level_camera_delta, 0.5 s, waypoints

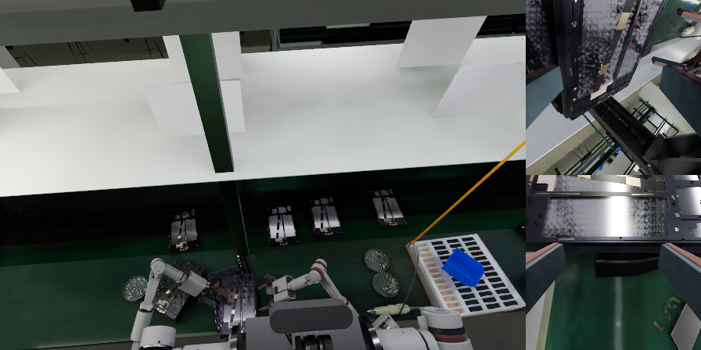R -53 1255 328, -66 75 -4, -7 0 100, 78. L -213 1230 317, 75 60 -28, 66 -70 29, 78. Camera 1355, -3 78 63, 100 3 0

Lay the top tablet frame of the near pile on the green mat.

R500506500500500500501 L499505500500499500500
